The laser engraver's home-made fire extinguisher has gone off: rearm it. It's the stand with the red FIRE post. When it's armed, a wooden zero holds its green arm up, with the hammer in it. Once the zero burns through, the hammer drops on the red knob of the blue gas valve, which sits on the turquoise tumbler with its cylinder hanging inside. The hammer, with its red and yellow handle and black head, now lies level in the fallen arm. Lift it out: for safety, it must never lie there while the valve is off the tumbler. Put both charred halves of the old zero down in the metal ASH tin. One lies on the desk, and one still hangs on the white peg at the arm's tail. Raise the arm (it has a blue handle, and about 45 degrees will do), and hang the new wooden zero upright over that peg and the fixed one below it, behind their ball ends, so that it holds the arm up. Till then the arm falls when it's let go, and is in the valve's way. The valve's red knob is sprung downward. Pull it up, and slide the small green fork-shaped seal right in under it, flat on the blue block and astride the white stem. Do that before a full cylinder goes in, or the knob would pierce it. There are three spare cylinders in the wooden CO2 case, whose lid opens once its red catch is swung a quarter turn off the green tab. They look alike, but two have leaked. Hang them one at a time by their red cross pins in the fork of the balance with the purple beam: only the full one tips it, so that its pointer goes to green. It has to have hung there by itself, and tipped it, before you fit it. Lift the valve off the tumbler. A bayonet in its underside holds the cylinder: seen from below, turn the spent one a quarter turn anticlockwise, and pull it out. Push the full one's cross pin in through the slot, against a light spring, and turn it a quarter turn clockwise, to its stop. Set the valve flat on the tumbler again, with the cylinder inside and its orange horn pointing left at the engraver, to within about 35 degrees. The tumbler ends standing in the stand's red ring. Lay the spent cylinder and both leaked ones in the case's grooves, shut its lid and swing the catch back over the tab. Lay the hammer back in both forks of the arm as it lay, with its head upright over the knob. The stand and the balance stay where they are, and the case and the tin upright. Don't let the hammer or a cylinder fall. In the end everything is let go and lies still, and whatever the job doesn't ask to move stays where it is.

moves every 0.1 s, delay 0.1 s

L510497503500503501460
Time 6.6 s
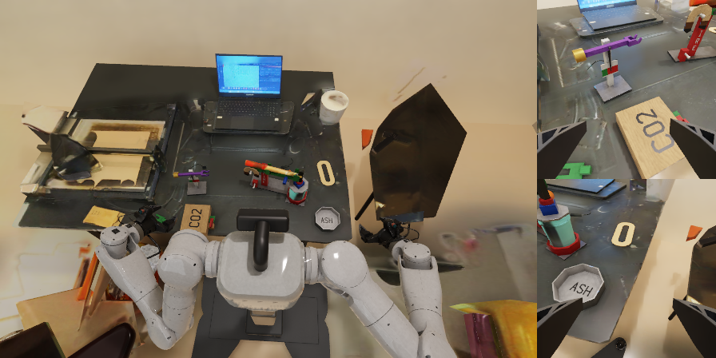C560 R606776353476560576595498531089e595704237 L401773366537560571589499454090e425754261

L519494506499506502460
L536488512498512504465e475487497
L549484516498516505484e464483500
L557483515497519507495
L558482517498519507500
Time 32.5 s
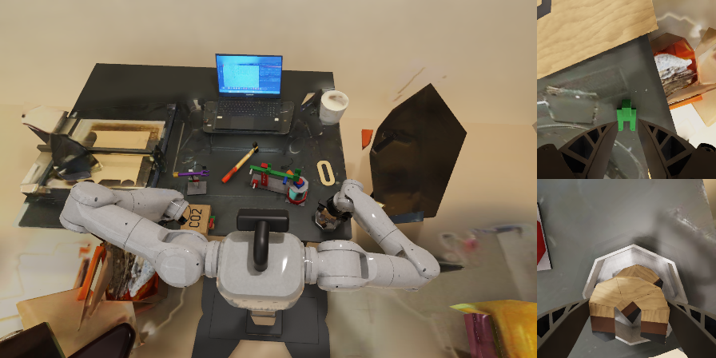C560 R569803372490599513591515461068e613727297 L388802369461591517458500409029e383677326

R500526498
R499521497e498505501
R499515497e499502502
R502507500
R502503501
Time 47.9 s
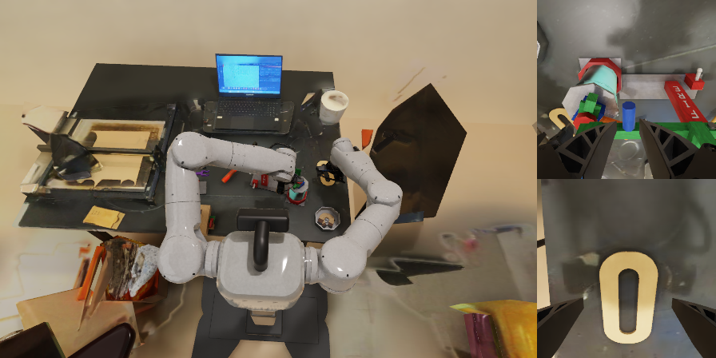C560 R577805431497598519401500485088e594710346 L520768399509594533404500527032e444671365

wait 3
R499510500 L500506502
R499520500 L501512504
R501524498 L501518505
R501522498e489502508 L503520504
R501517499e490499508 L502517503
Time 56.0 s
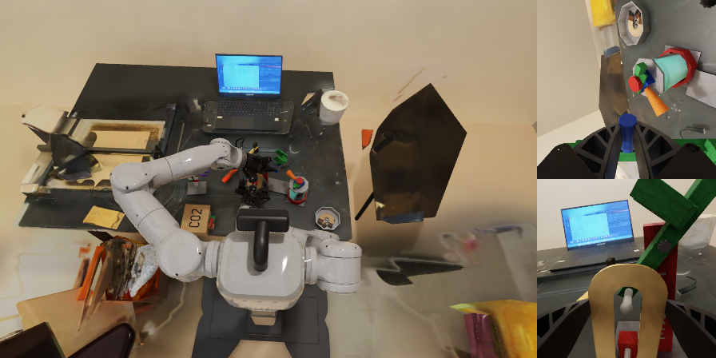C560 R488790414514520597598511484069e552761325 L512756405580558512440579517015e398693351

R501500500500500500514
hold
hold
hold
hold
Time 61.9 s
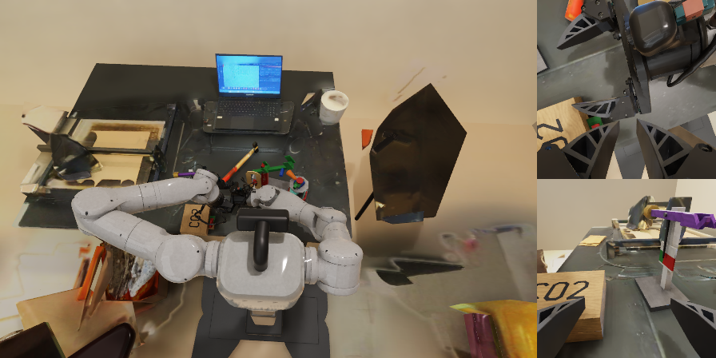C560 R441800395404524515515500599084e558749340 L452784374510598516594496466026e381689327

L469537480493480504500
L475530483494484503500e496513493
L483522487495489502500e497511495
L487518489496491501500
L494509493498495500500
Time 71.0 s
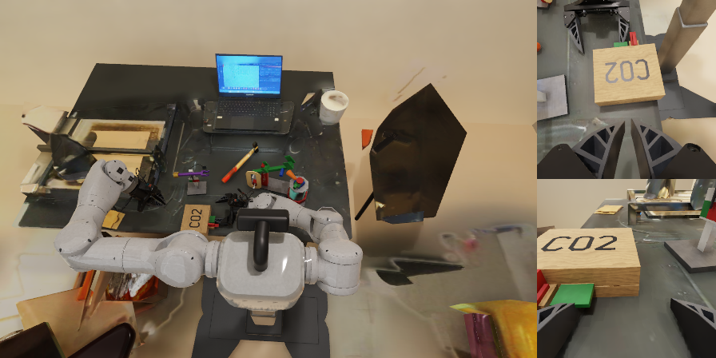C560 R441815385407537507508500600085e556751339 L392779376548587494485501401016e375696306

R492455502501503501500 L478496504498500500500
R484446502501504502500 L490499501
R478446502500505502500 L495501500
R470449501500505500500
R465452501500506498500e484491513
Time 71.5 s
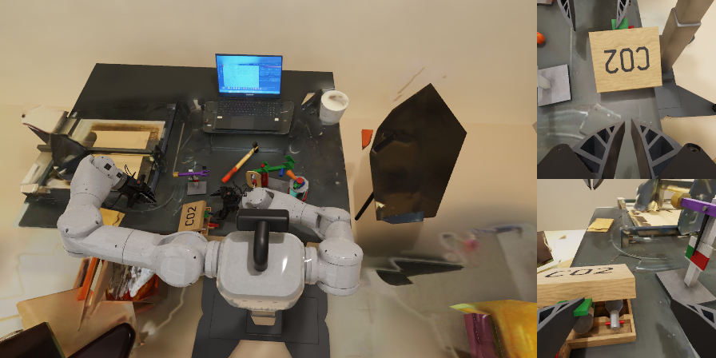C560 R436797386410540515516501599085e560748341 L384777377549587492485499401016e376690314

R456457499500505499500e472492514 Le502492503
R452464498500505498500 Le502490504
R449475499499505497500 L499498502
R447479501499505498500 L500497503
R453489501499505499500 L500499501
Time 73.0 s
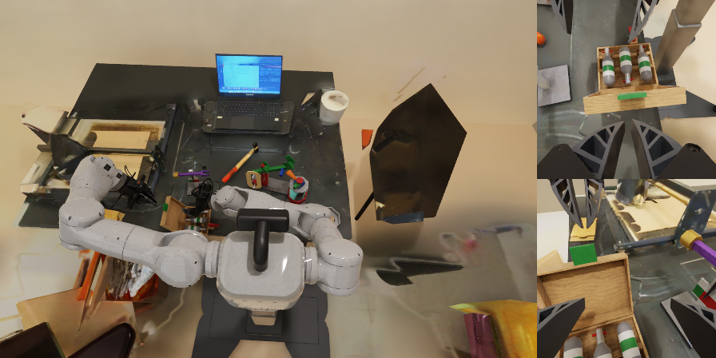C560 R421784381422556527533500595085e546747344 L384777377550586492485499401016e378684317

R555518487498497493500
R546514488498498495500
R538511490498498496500
R525506492498498497500 Le503493505
R516503496 Le504492506
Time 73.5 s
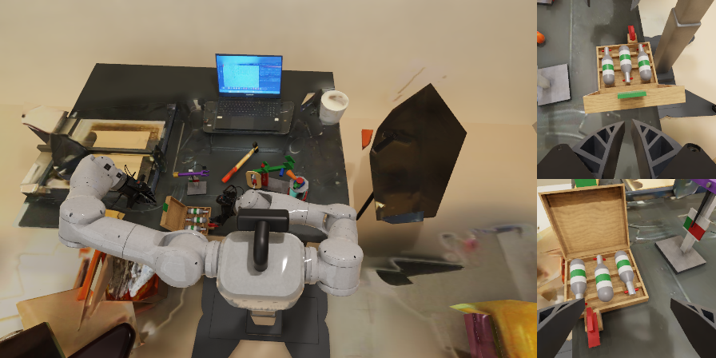C560 R446794376429566522529500596085e567745342 L384777377550586492485500401016e378682318

R505498497
R500497498e503494504
R497495498e500494505
R497495500
R497495499
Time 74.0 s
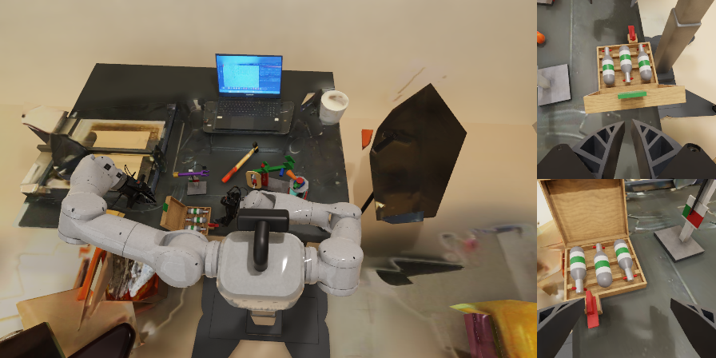C560 R449795375429567521529500596085e570743343 L384777377549587492485499401016e379680319

R497495500
R497495500
R497495499
R497495499
R497495499
R497496499
R497496499
R498496500
R498496500
R498497500
R498497500
R498497500
R498497500
R498497500
R498497500
R499498500
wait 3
L500500500500500500519
L500500500500500500519
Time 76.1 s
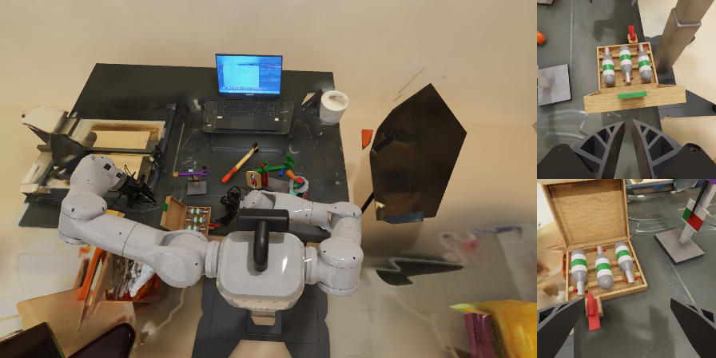C560 R449794375429567521529500596085e570743343 L384777377549587492485499401020e379680319

L500500500500500500510
hold
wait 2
L503498500502496501500
L505497499504493502500
L511493500507490502500
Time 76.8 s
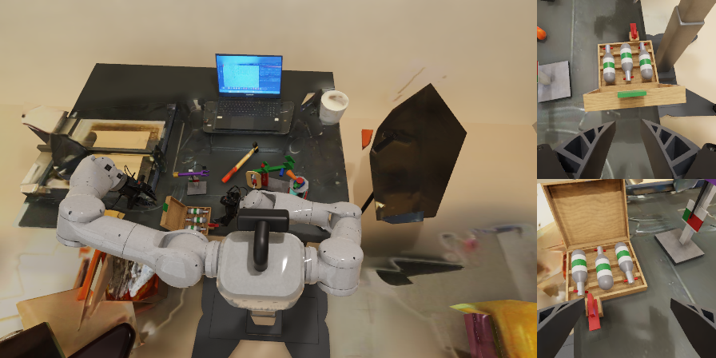C560 R449794375429567521529500596085e570743343 L384777376548588495489500401034e379679316

L513490501508488503500
L516487499510486505500
L515486497510483508500
L521494492509485512500
Re500495504 L526501491508487516500
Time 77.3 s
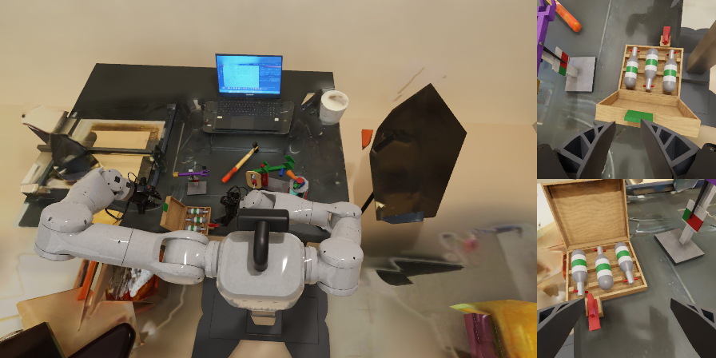C560 R449794375429567521529500596085e570742343 L392774376536591520515516402034e382664305

Re500495505 L531513490502497519500e517476508
L533523492497506521500e509493527
R500502499 L532529492494509521500
L532531492494509519500
L532533489495508518500
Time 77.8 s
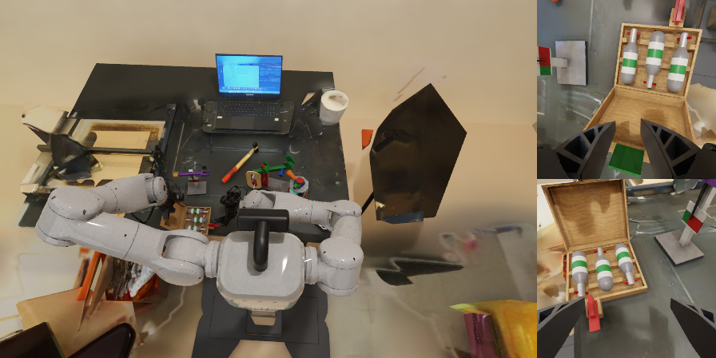C560 R448794375428566521529500596085e571741344 L404782375498598522509522403034e387657313

L533535484496507518500
R511501497 L529534477498505515500
R521501495 L525532472500503511500
R533502494 L519527470502500508500
R537502492 L515524470503500505500e523517538
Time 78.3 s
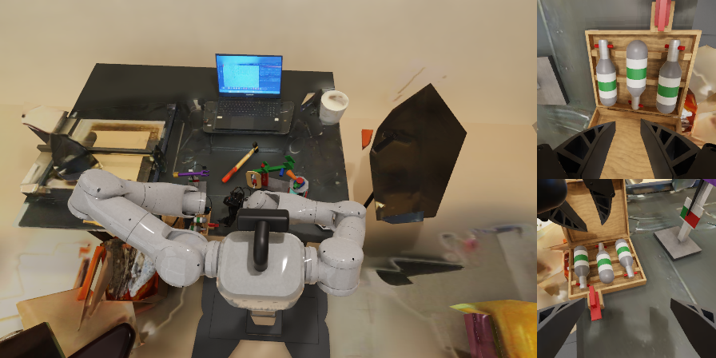C560 R453793374428566521528500596085e575740343 L416796370471593524496524403034e388673334

R530502494 L510519473502500504500
R520502496 L506514477503500505500
R510501498 L505511481503500503500e515516520
R505501499 L505510482502500502500
L503506490
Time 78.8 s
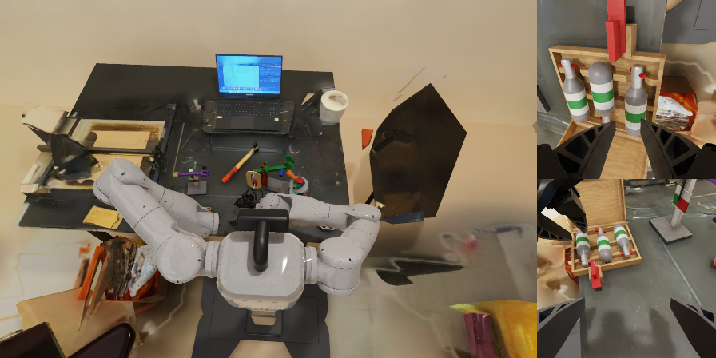C560 R464794372428567521529500596085e585737339 L420803361464588531496531405034e396681347

L502504493e504503504
Le505497504
hold
hold
hold
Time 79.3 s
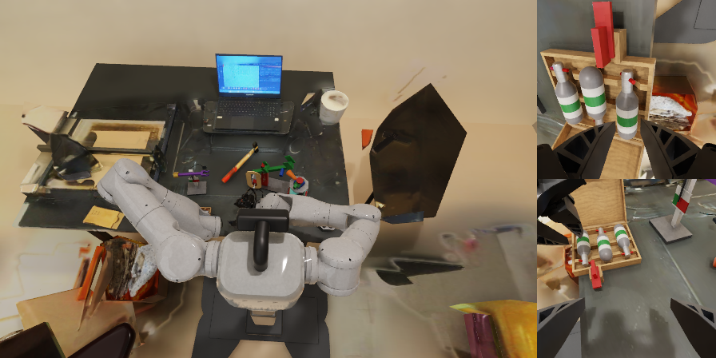C560 R464794372428567521529500596085e585737339 L421804359464588531496531405034e398684350

hold
L497507502
L494514505
L492518505e519501515
L492518504e524500518
L493513505
L494510502
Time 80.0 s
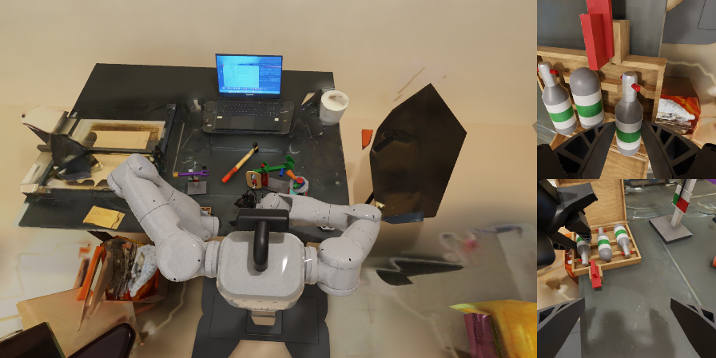C560 R464794372428567521529500596085e585737339 L419810361464588531496532405034e403685354

L496507501e511500507
L497507501e511500507
L497507501
L497507501
L497507501
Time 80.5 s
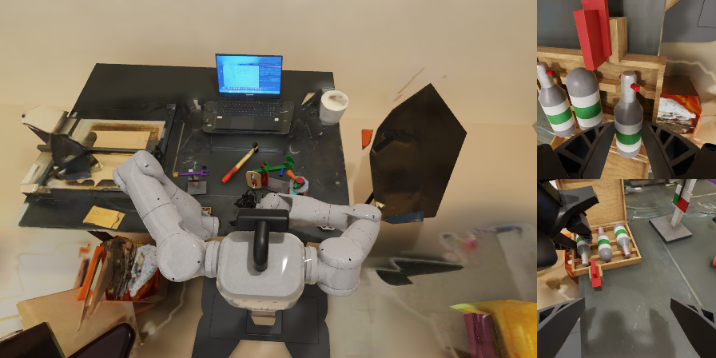C560 R464794372428567521529500596085e585737339 L418811362464588531495531405033e406684356

L497507501
L497507501
L497507501
L497507501
L497507501
L497507501
L497507501
L497507501
L497507501499500500467
L497507501499500500467
L500500500500500500476
L500500500500500500476
L500499500500500500476
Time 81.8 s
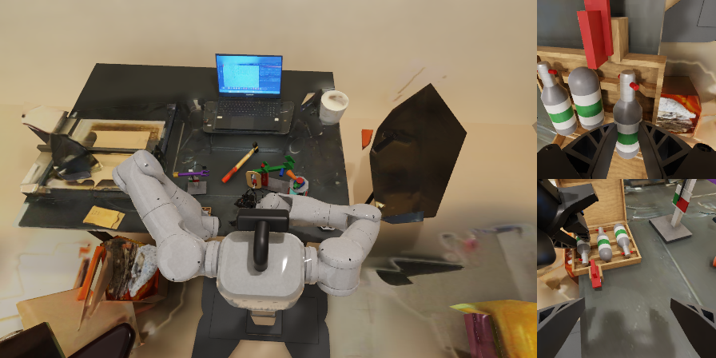C560 R464794372429567521529500596085e585737339 L418810361464588531495531405025e407683356

hold
hold
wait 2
L500501499497500500490
L500501499495500499490
L500499503495500499490e521483508
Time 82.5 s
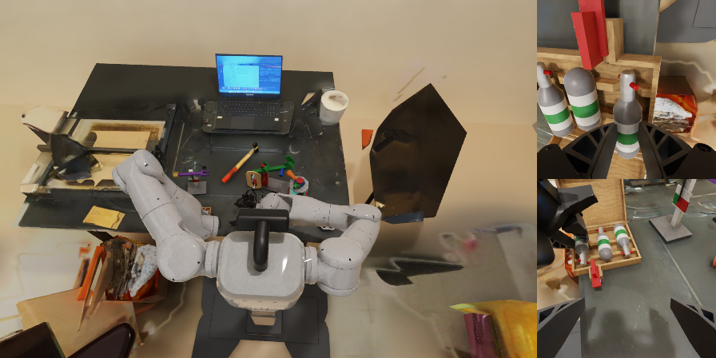C560 R464794372429567521529500596085e585737339 L419810361465589528495528404025e407682356

L500499503494500500490e525482509
L499499503494501500490
L499500503494500499490
L499499503494500500490e514489503
L499499503494500500490e515490503
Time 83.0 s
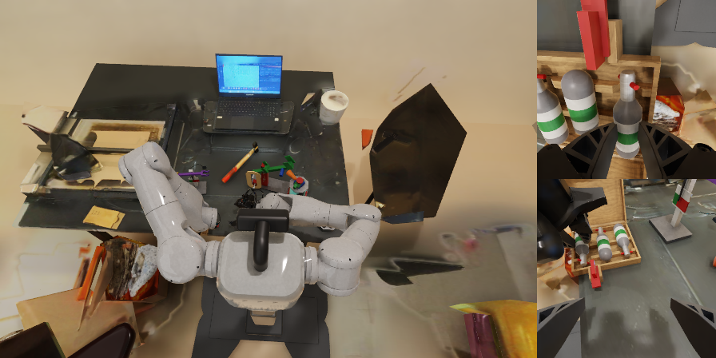C560 R464794372429567521529500596085e585737339 L419811361467593517496517401025e414675359

L499500502495501500490
L499500503496501500490
L500500502496500499490
L500500502496500499490
L500500502496500500490
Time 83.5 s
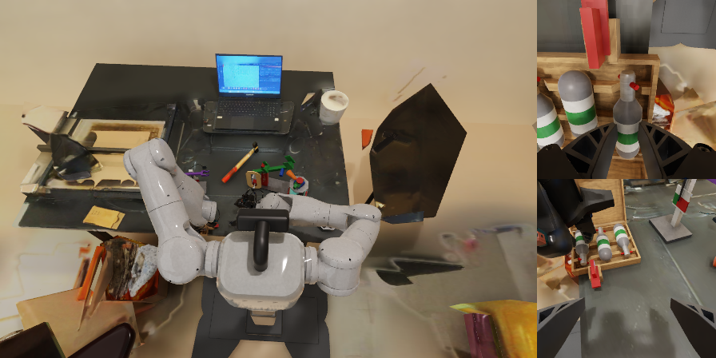C560 R464794372429567521529500596085e585737339 L418811361468594508497507400025e419672360

L500500502496500500490
L501501502496500500490
L500501502496500500490
hold
hold
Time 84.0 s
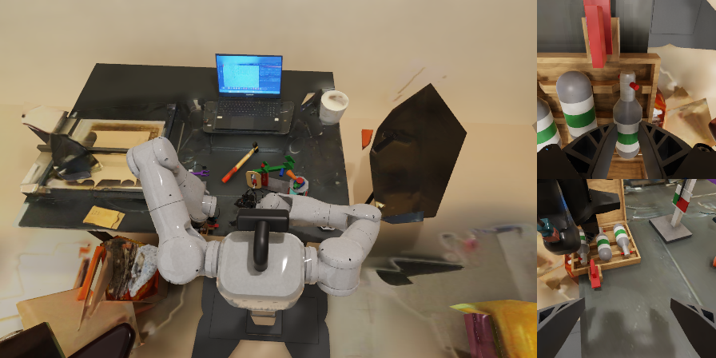C560 R464794372429567521529500596085e585737339 L418811361468595501497500400025e421671360

hold
hold
L501500500500501500514
L500500500500500500505
hold
hold
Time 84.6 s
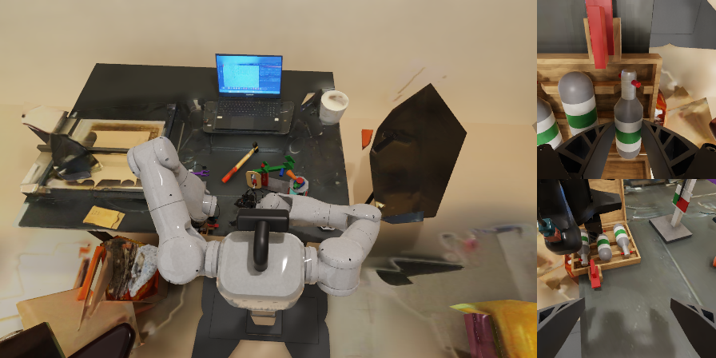C560 R464794372429567521529500596085e585737339 L418811361468595501497500400031e421671360

hold
hold
hold
L497502500500500499500
L493503500500500498500
L492504500
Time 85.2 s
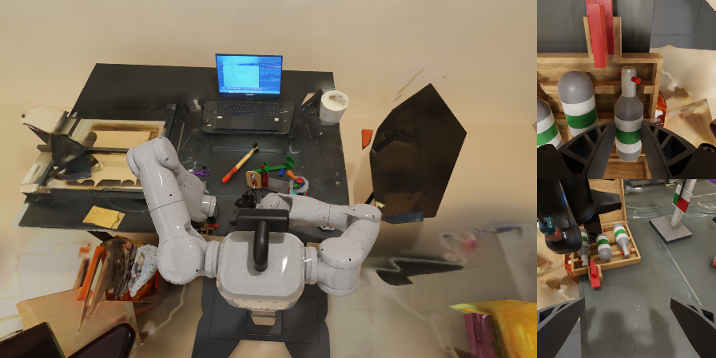C560 R464794372429567521529500596085e585737339 L418811361469595501497500400030e421671360

L493504501500500499500
L497503500
L498501499
hold
hold
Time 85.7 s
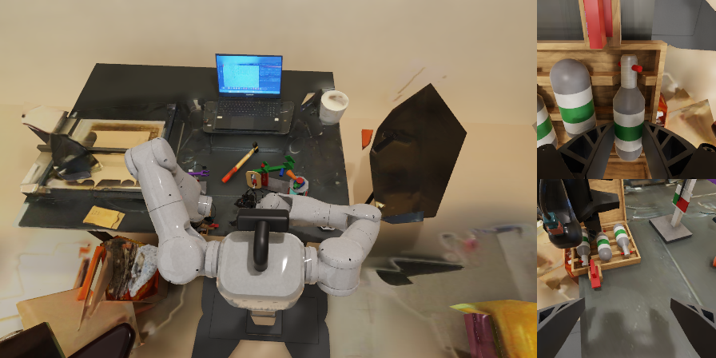C560 R464794372429567521529500596085e585737339 L415813361470596501497500400030e419671360

L500500500500500500470
L500500499500500500470
L500500500500500500476
L500500500500500500476
L500500500500500500476
L500490500
L500479500
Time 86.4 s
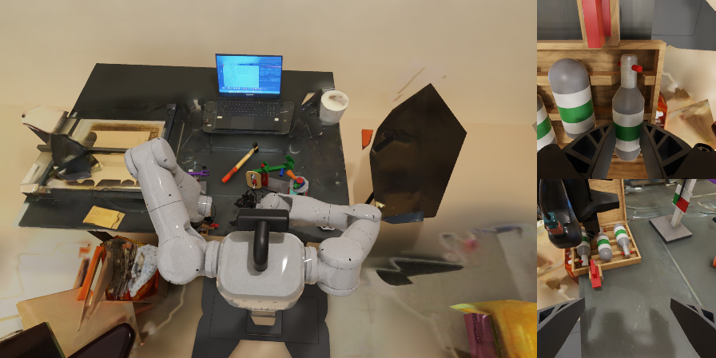C560 R464794372429567521529500596085e585737339 L415812361470596500497499400026e419670359

L503473506503498497490
L506473511505496495490
L511480520509490491490
L516487528513485486490
L519490533515482482490e456501472
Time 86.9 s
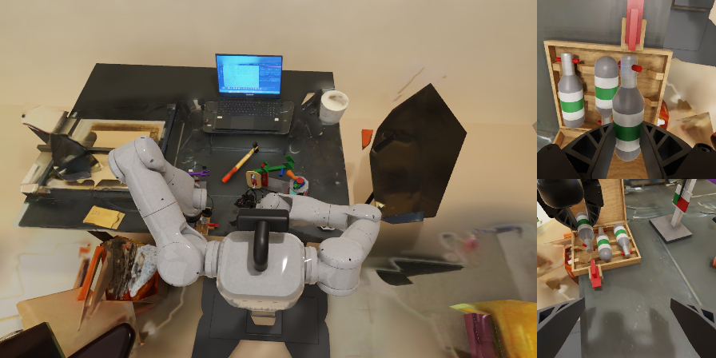C560 R464794372429567521529500596085e585737339 L419802366480598507507509401026e413661351

L520491535516480481490e454508471
L521491536517479479490
L521491534516480478490
L518492531515481477490
L517492530514482476490
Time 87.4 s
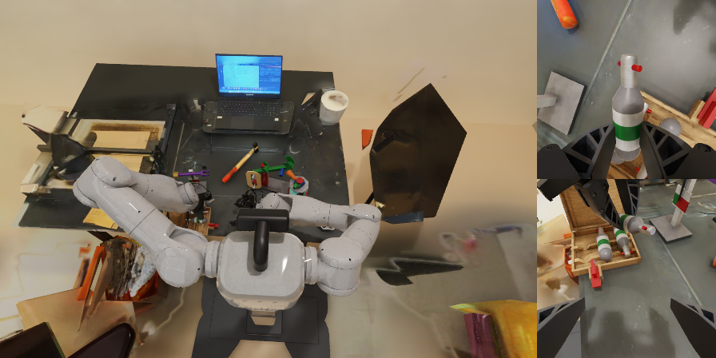C560 R464794372429567521529500596085e585737339 L429797384508594534547527416026e394667336

L515493527513483475490
L513494526513484475490
L512496523513484475490e475542473
L512496522513484474490e481543479
L511497519512485473490
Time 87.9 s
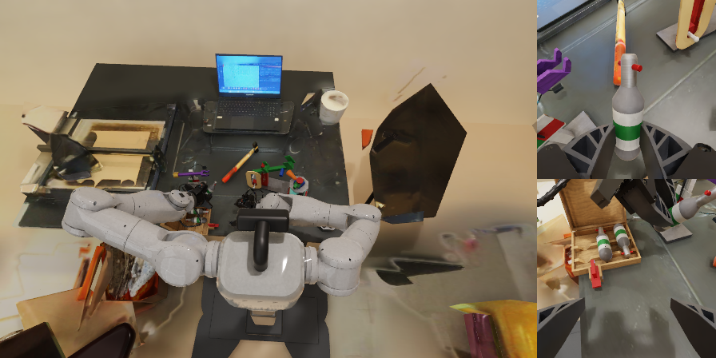C560 R464794372429567521529500596085e585737339 L437792400532570564579517441026e381683325

L509500517510487474490
L509504514509488475490
L511505513509488476490
L512507510508490478490
L513507508507492480490e511538513
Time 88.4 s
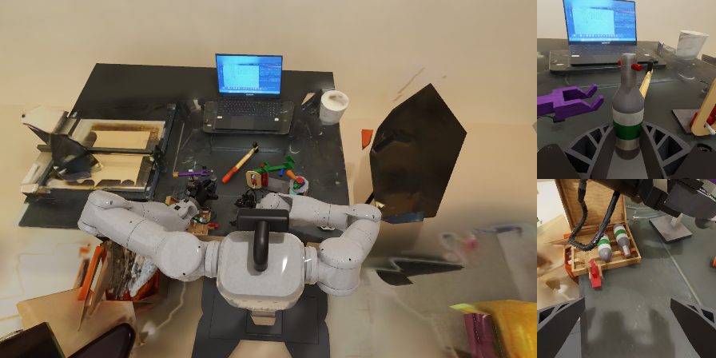C560 R464794372429567521529500596085e585737339 L442788412539532586592487464026e382698330

L511506507506493484490e508537504
L507506506505493486490
L508505505504495487490
L508503505504495488490
L503504503503495491490
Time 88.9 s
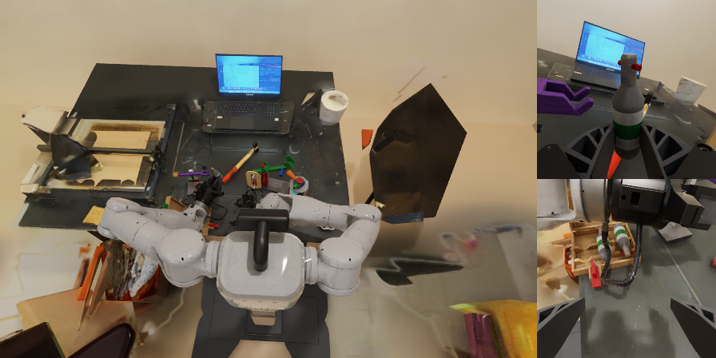C560 R464794372429567521529500596085e585737339 L446787418534509594589466471026e386714332

L501504501502496493490
L502504500501498496490
L502503499
hold
L502499500
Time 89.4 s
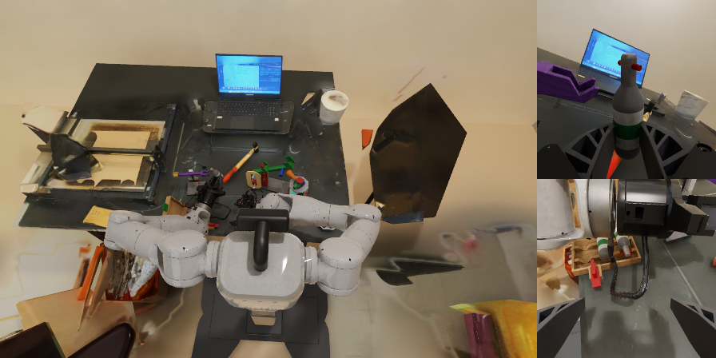C560 R464794372429567521529500596085e585737339 L446788418530504595588460474025e386723327

L502499500
L502499501
L501498501
L501499501
L502499501
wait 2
L501499501
L501499501
L497501500
L492504500500500498490
L487508500
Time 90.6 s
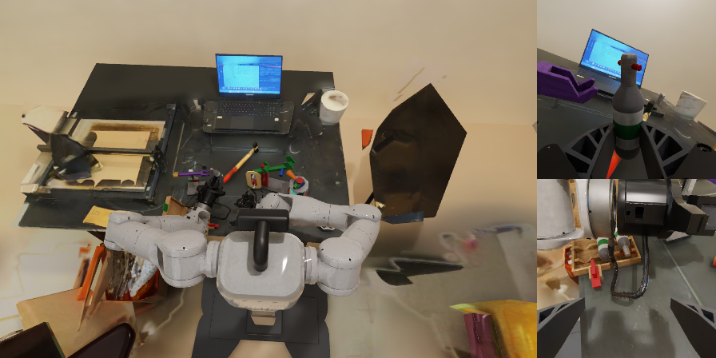C560 R464794372429567521529500596085e585737339 L446788419531503595587459473025e386723327

L483511500499500501490
L486509499499500505490e496504487
L489506500500499508490e495503487
L490506498500499509490
L491506499499500509490
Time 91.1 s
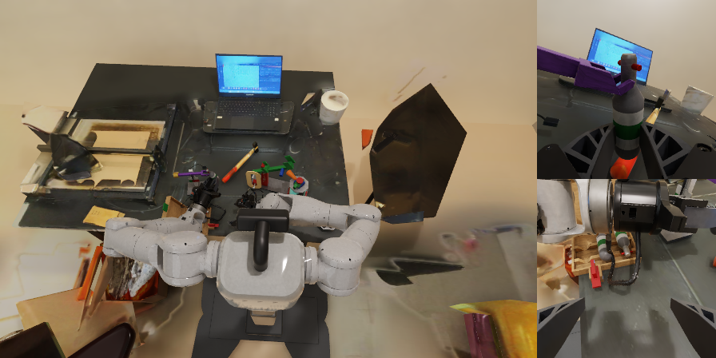C560 R464794372429567521529500596085e585737339 L440792418530506595590466473025e385725322

L492503500499500509490
L492502501500500510490
L493501500500500510490e496499491
L494501500500500510490e495500489
L492503498499499511490
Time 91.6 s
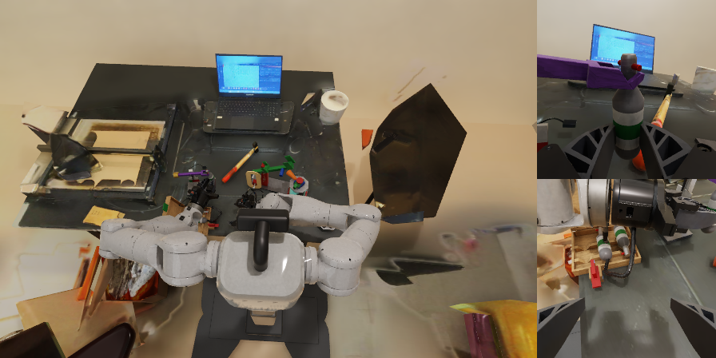C560 R464794372429567521529500596085e585737339 L437794418529513595595482473025e383723320

L492504499499499512490
L495501501500500509490
L496501500500500507490
L498500500500500504490
hold
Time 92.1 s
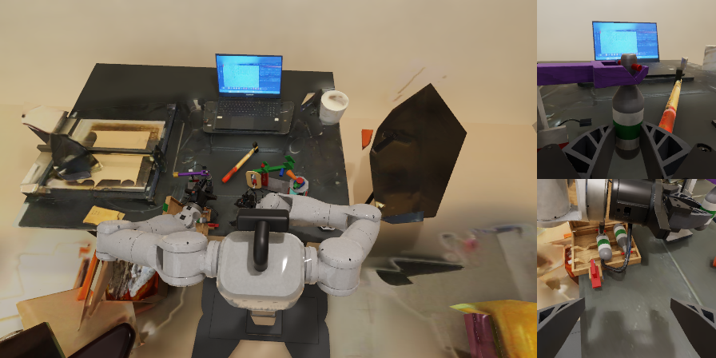C560 R464794372429567521529500596085e585737339 L434795418526518595597498474025e382721319

hold
hold
L500500499500500500518
L500500500500500500518
L500500500500500500514
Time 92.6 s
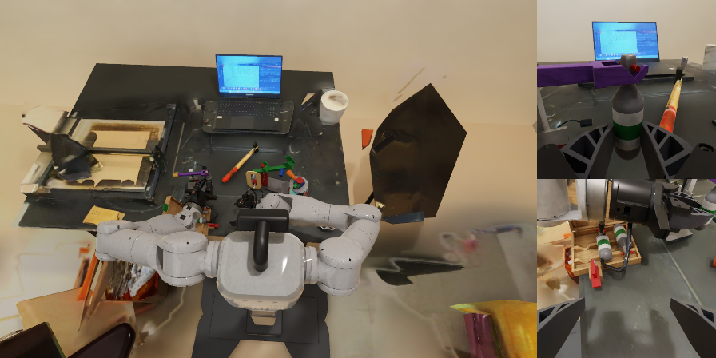C560 R464794372429567521529500596085e585737339 L434795418526519595597498474034e382721319

hold
hold
hold
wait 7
L500500500500500500460
L500500500500500500460
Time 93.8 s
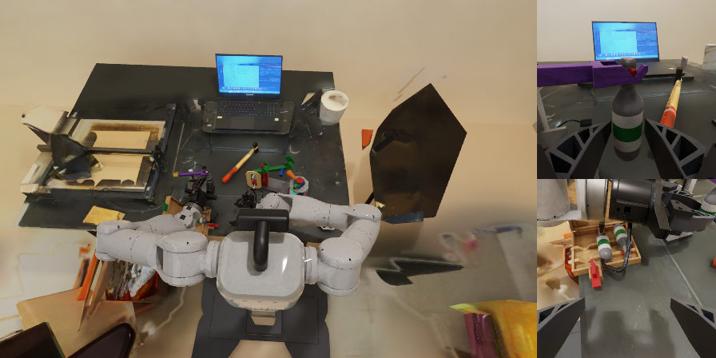C560 R464794372429567521528500596085e585737339 L434795418526519595597498474035e382721319

L500500500500500500473
L500500500500500500476
L500500500500500500476
L500500500500500500476
L503500500500500495490
L505499500500500490490
L508499499500500488490
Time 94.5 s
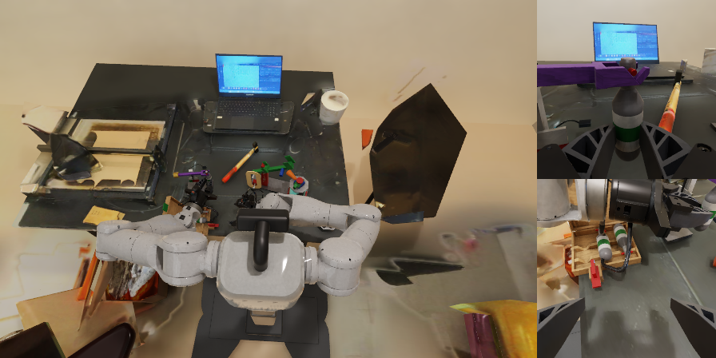C560 R464794372429567521528500596085e585737339 L434795418526517595596493474025e382722319

L508499500500500487490
L509498500501501487490
L509497500501500488490e504513494
L510497500500500488490e503513492
L510498498500500488490
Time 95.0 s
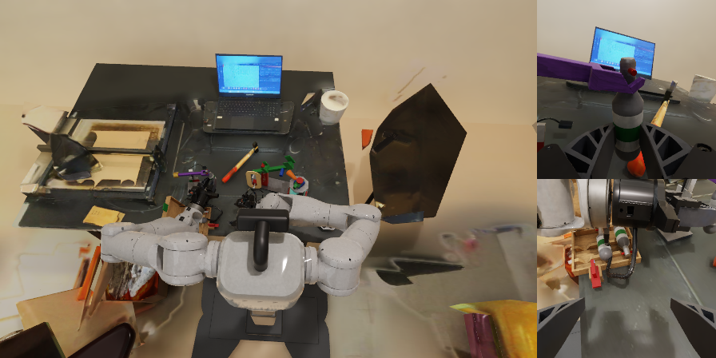C560 R464794372429567521528500596085e585737339 L438793419530509595592472474025e384725318

L510496499500500490490
L511494500500500492490
L515490500500501496490
L519489499e500505493
L514492496497506503490e494496489
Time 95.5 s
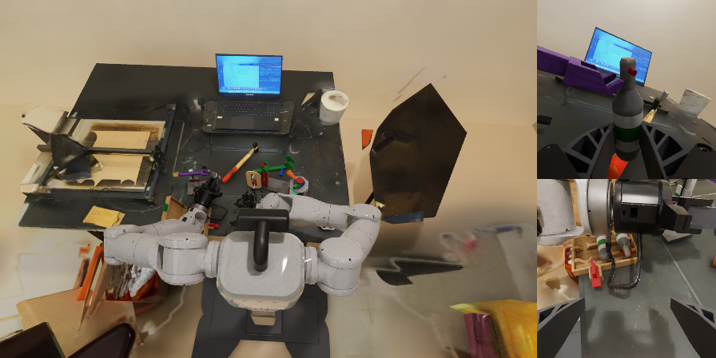C560 R464794372429567521528500596085e585737339 L444790419531505595588461473025e384727317

L505500490493510506490
L496502486490516511490
L494502485488520515490
L490501484488521517490
L491499484488522516490
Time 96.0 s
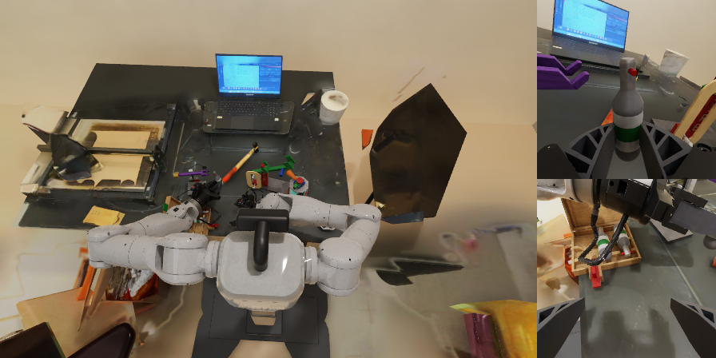C560 R464794372429567521529500596085e585737339 L447792411553529580584469456025e379717313

L491499484488523516490
L492499486488523516490
L491499487488522516490
L492499487488522516490
L491499486489522517490
